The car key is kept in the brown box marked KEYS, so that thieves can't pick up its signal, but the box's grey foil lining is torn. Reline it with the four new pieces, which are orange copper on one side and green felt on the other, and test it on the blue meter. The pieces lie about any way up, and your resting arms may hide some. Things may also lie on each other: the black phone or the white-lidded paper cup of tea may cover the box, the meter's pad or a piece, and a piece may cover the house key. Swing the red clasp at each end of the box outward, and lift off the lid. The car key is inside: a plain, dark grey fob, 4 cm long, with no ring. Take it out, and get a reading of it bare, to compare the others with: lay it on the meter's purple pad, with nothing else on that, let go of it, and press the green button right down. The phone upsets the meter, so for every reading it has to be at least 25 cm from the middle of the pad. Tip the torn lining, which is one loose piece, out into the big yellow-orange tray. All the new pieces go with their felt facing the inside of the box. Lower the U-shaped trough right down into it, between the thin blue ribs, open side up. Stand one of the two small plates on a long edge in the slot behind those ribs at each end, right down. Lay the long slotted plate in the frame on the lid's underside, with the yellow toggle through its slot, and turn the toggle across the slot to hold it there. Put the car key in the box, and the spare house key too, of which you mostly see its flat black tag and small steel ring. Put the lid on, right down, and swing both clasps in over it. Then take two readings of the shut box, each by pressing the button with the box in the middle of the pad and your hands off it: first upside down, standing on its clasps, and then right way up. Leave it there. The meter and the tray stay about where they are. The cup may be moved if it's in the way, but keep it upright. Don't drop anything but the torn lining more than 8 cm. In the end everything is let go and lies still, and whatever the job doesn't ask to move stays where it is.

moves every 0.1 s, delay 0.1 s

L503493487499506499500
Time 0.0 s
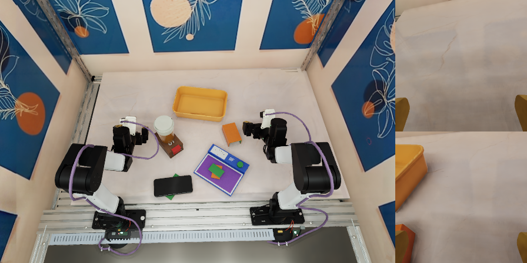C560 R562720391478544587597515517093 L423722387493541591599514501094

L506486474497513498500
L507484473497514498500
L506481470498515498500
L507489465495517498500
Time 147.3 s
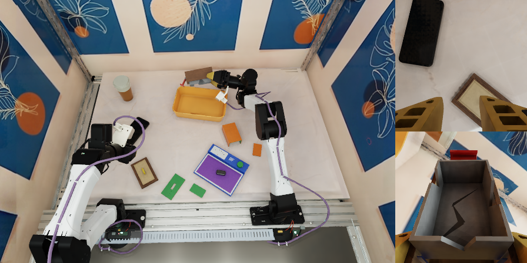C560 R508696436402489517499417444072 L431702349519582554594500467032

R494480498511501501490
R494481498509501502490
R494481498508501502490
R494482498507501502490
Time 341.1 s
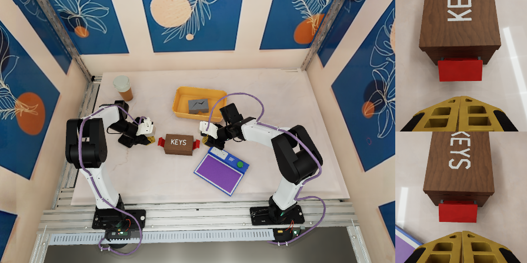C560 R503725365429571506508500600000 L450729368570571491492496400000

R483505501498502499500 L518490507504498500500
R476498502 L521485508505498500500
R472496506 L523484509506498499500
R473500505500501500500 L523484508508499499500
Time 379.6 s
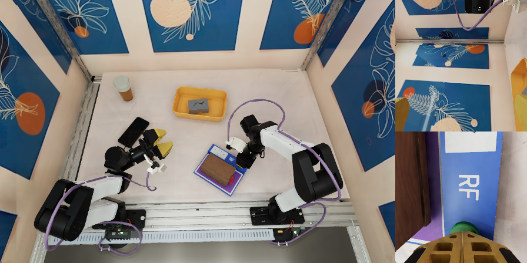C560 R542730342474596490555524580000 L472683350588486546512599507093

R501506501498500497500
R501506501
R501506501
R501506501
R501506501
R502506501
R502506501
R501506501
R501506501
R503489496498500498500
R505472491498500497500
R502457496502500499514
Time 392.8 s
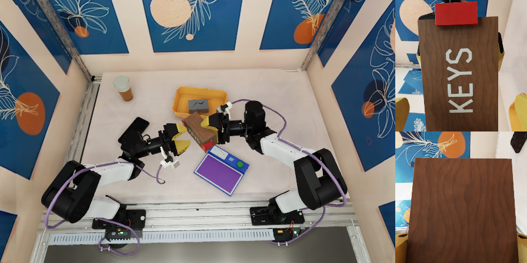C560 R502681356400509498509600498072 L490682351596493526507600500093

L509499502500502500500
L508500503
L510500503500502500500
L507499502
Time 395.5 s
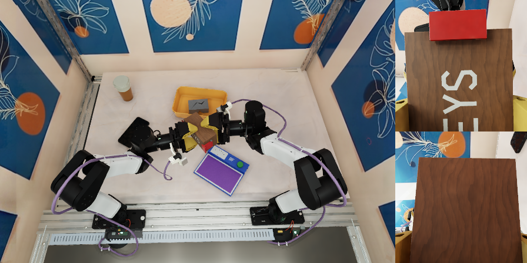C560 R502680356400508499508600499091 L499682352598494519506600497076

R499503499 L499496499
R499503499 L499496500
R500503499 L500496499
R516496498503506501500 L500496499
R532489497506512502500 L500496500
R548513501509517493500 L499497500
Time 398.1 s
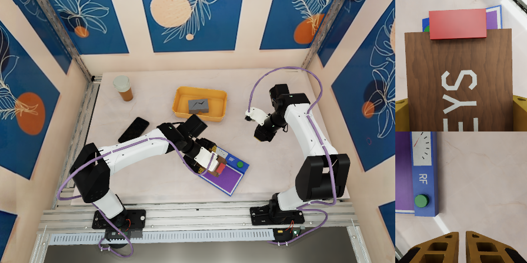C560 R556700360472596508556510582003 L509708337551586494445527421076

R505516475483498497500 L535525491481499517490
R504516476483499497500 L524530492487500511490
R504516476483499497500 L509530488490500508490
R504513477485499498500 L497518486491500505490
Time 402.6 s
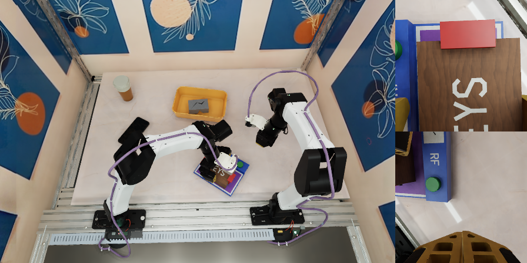C560 R558705354474596493555521581000 L520725333535590474444498417093

L498501502
L498500501
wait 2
L498500501
hold
L497500498
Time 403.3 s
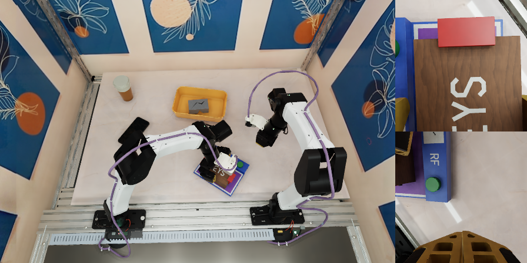C560 R558705354474596493555520581000 L520725333534590474444498417093

L497500495500501501500
L498499495500501501494
L500496498500500500494
L501495499501500499488
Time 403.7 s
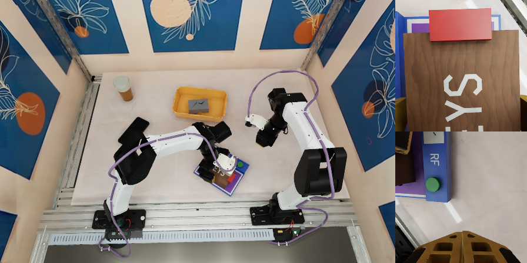C560 R558704354474596493555520581000 L519726333533591474444496417088

L502495499501500499488
L502495499501500499488
L501495499501500499488
L502495499501500499488
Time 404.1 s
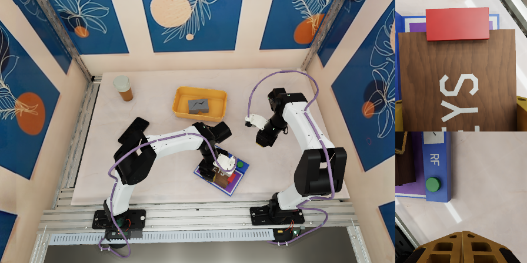C560 R558704354474596493555520581000 L518726333532591474444496417076

L502495499501500499494
L502495499501500499494
L502493500501500498494
L503490500501500498504
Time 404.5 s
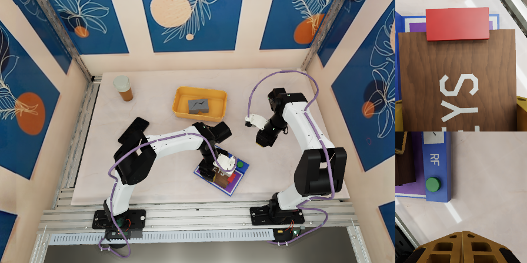C560 R558704354474596493555520581000 L519726333532591474444496417076

L505490502502500497500
L507490503502500497500
L508491504502500497500
L509493504502500497500
L509494504501500498500
L509495504
L509496504
L509496504
L508496504
L508496504
L508496504
L508496504
L506497503
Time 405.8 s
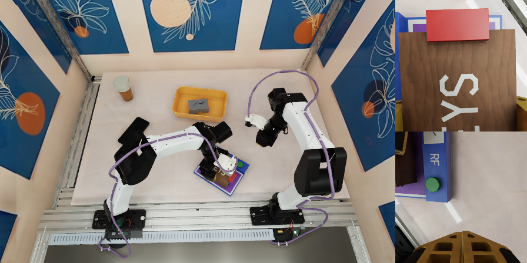C560 R558704354474596493555520581000 L520726333533591475444497417076

L504497501
L502497499
L501498499
L501498499
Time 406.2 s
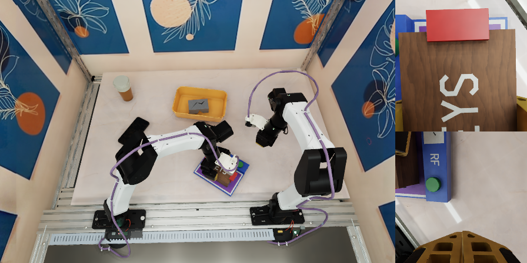C560 R558704354474596493555520581000 L521726334533591475444498417076

L501498499
L501498499
L501498499
hold
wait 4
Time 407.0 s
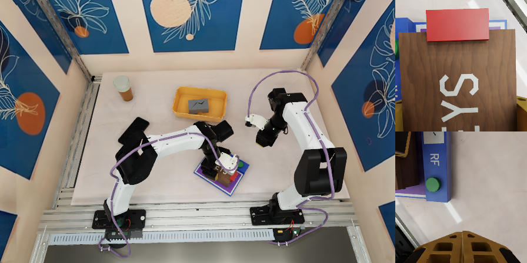C560 R558704354474596493555520581000 L521725334534591475444498417076

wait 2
L500501500
L499502500
L499504500
L498505500499500501500
L498505500
L498505500
L498504500
L498503500
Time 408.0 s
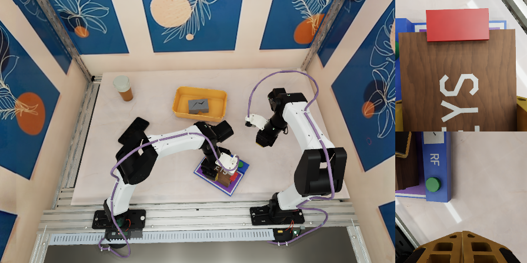C560 R558704354474596493555520581000 L521726334534591474444497417076

L498503500
L499503500
L499502499
L499502499
L499502500
L499502500
L499502499
L499502499
L499502499
L499502500
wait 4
L499501500500501501514
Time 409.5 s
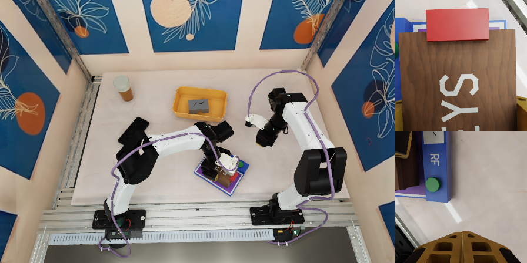C560 R558704354474596493555520581000 L521726333533591474444497417076

L499501500500501501509
hold
L499501501
L499501502
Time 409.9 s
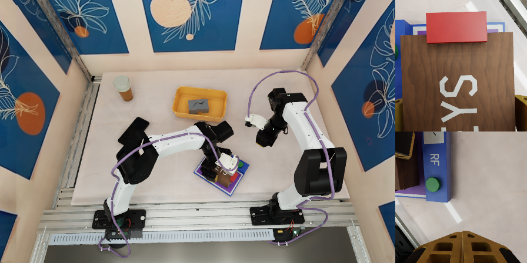C560 R558704354474596493555520581000 L521726333534590473444496417085

L499501502
L499501502
hold
hold
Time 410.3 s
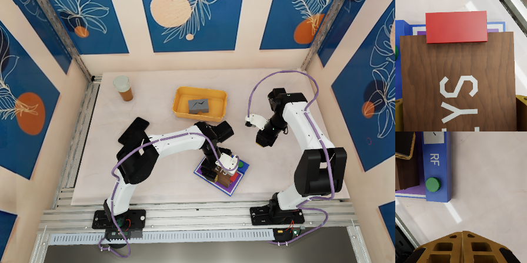C560 R558704354474596493555520581000 L521726333534590473443497418085

hold
hold
hold
hold
hold
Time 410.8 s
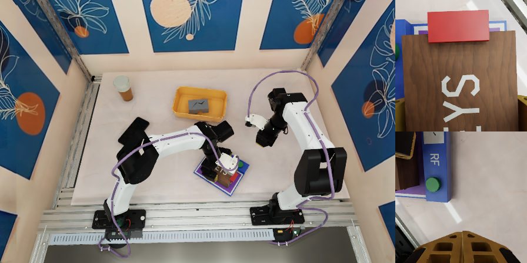C560 R558704354474596493555520581000 L521726333534590474443497418085

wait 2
L500490500501500498500
L500480500503500496500
L500473499504500494505
L500467499504500493505
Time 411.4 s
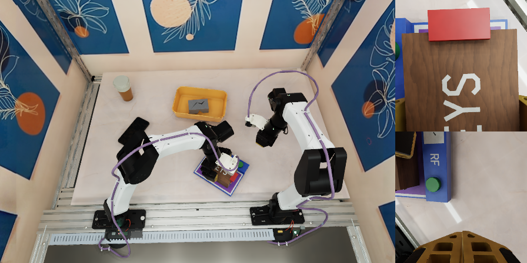C560 R558704354474596493555520581000 L521726334533591474443498418086

L497453501505499492505
L495444502505499493500
L478432517505482491500
L462424534506464489500
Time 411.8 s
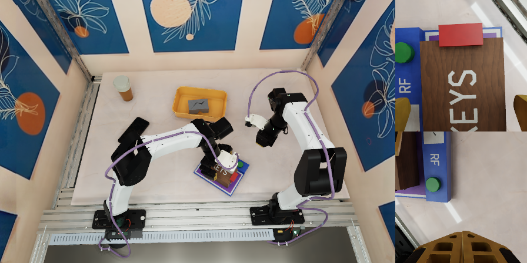C560 R558704354474596493555520581000 L521716335539590478445504417091

R490507498502502500500 L439433543505452489500
R480513496503504501500 L429448546504447489500
R472520491503505501500 L428470537502447489500
R466522489503504501500 L430483531502449488500
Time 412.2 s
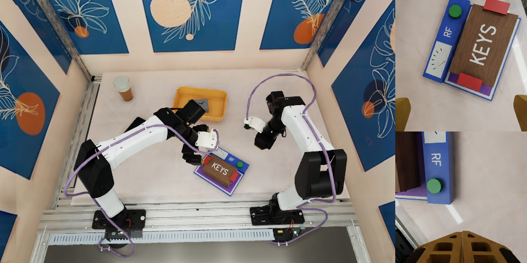C560 R556707352474596494556520581000 L501699346549587501484510402091

R466525484501502501500 L430493522502453489500
R468526480500500500500 L431495518503456489500
R475526487502501501500 L444503512503465492500
R481526495505502502500 L456511508502474495500
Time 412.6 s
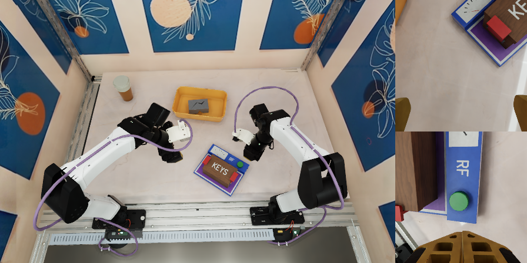C560 R546716343475596491553521582000 L476700350547585522531508405091

R488523504507504503500 L478508507502485496500
R491520508509503504500 L491502507503491496500
R492511510508502503500 L500493508506495495500
R492504510506501502500 L501493507506496495500
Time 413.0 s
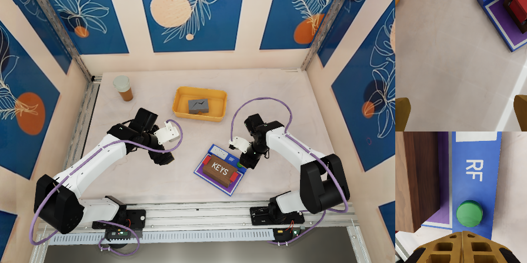C560 R544724340474596494554520581000 L468704350543587526544505410091

R493500510505501502500 L501493507506496495500
R494500507503501501500 L501493507506497495500
R495500505 L501493506506497496500
R496500503 L501493506505498497500
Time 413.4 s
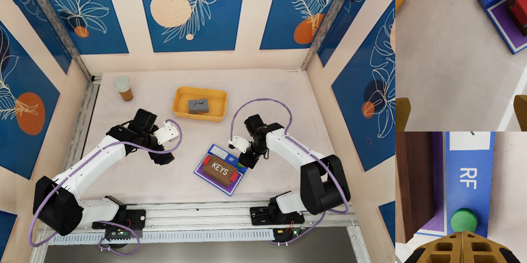C560 R543725342472596498555518582000 L468703351544585529546506411091

R497500502 L501496504503499498500
R498500502 L501499502
hold
hold
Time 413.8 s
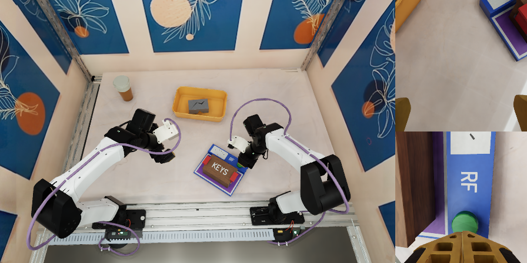C560 R542725342472596498555517582000 L468702352546583532547508412091

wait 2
R500503501499499499500
R499506501497499499500
R499509501496499498500
R499511501495499498500
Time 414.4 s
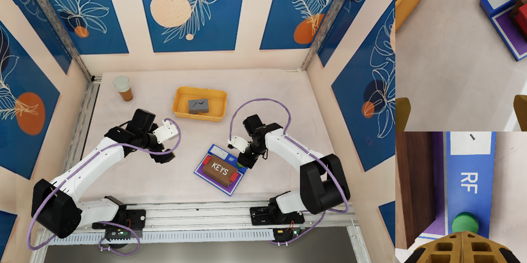C560 R542725342472596497555518581000 L468702352546583532547508412091

R498509502495499498500
R499507503496499498500
R498506504497499499500
R499505504497499499500
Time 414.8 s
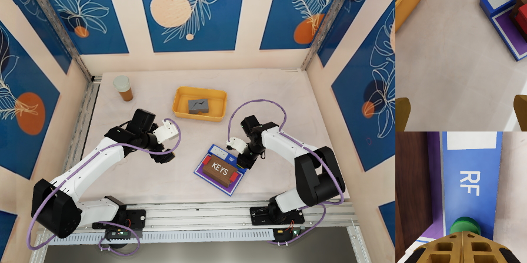C560 R542729342474596492555521581000 L468702352546583533547508412091

R499507503496499498500
R499507503496499498500
R499506503497499499500
R500506502
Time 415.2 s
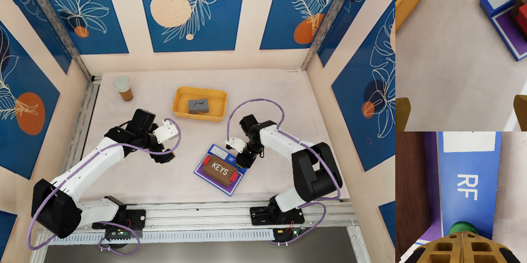C560 R542730343475596490555523580000 L468702352546583533547508412091

R501506501
R501506501
R501506501
R501506500
R501506501
R501506500
R501506500
R501506501
R501506500
R501506500
R501506500
R501506500
R501506501
R503490496
R505475492
R508462492499499499514
R510454491499499499508
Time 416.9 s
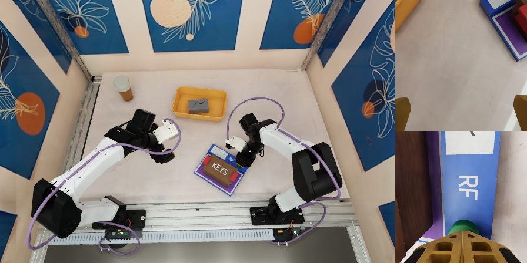C560 R542727343475596490555523580001 L468702352546583533547508412091

R521451496499497499527
R530451499497494499521
R536461505497497499540
R533471505497498499534
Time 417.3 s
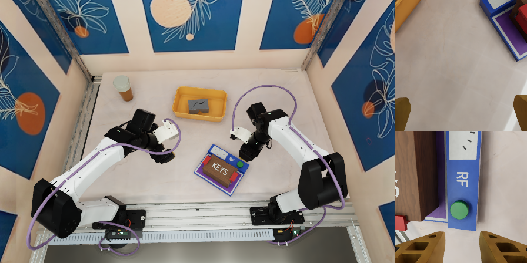C560 R546712347473596495555519581037 L468702352546583533547508412091

R527482502496498498519
R522487501495498499500
R516493499495498499500
R515494498495498499530
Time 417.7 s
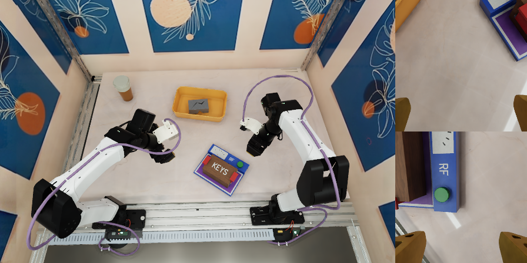C560 R553705352473596498556517581063 L468702352546583532547508412091

R514494496495498499530
R514493497495498499515
R513494497495498499500
R512495496494498499500
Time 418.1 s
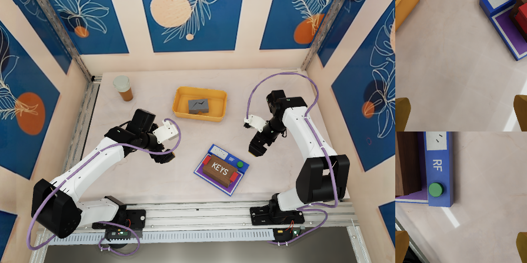C560 R557703353473596499556517581092 L468702352546583532547508412092

R512496496494498499500
R512496496494499499500
R511496496495499499500
R509497495495499499500
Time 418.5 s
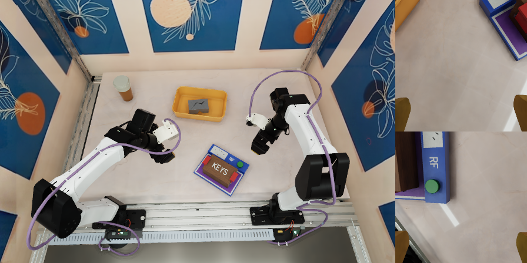C560 R558702354473596498556517581092 L468702352546583532547508412092

R507498494495499499500
R506499493495499499500
R506499493495499499500
R506499493495499499500
R506499493495499499500
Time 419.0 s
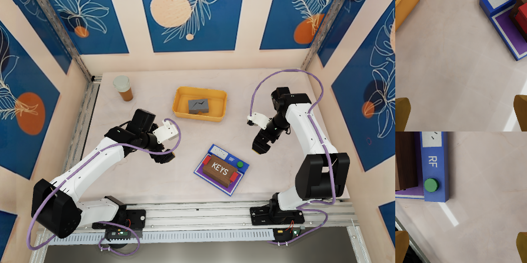C560 R559702354473596497555518581092 L468702352546583532547508412092

R505500494495499499500
R503500495497499499500
R502500497
R502500498
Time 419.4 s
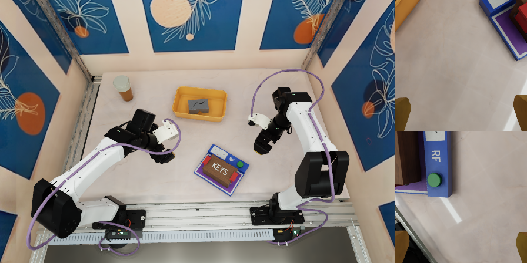C560 R560702353473596494555520581092 L468702352546583532547508412092

hold
hold
hold
hold
